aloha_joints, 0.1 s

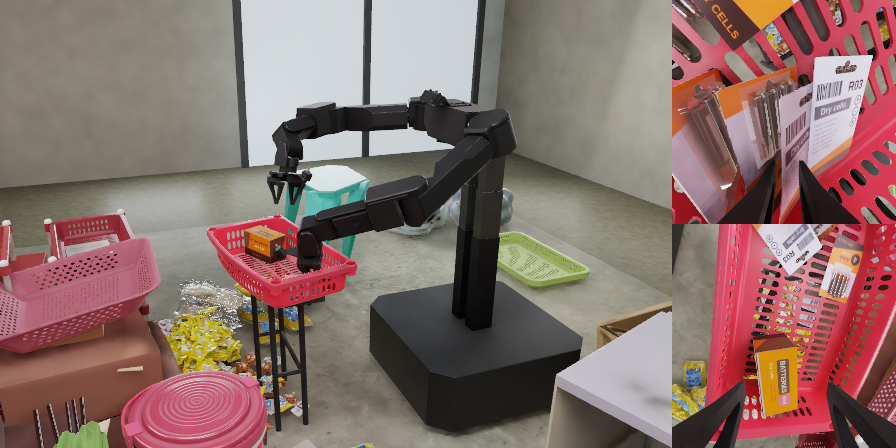R joints -86 24 87 -63 -40 68 41, 557 -100 202, 19 20 -96, 88 39 26, 64. L joints 67 -23 -88 53 95 1 -70, 545 143 41, -11 -26 -96, -40 -87 29, 18. Camera 1013 1695 797, -31 -89 -34, -94 33 0
[1.178, -0.402, -1.544, 0.925, 1.663, 0.010, -1.224, 0.18, -1.494, 0.417, 1.510, -1.106, -0.705, 1.189, 0.711, 0.64]

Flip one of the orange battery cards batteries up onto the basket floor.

[1.178, -0.395, -1.546, 0.916, 1.662, 0.000, -1.229, 0.19, -1.494, 0.417, 1.510, -1.106, -0.705, 1.189, 0.711, 0.64]
